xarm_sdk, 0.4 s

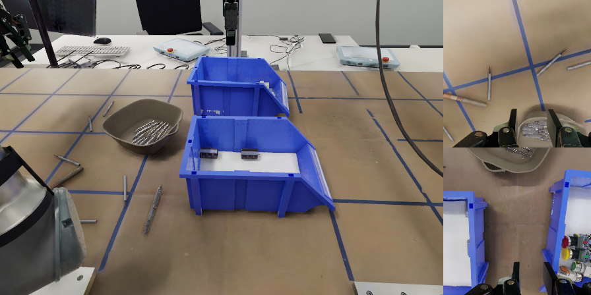R 564 -3 298, 1 0 -100, 100 2 1, 28. L 530 522 254, 0 -23 -97, 97 -26 6, 34. Camera -68 -18 508, 74 5 -67, 5 -100 -2
right.set_servo_cartesian([564.4, -3.3, 298.3, 179.7, 0.1, 91.4])
right.set_gripper_position(268)
left.set_servo_cartesian([530.2, 522.2, 254.1, 176.7, 12.7, 74.4])
left.set_gripper_position(327)

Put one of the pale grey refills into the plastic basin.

right.set_servo_cartesian([502.0, -114.8, 374.7, 180.0, -0.1, 63.0])
right.set_gripper_position(270)
left.set_servo_cartesian([530.2, 522.1, 254.1, 176.7, 12.8, 74.4])
left.set_gripper_position(325)
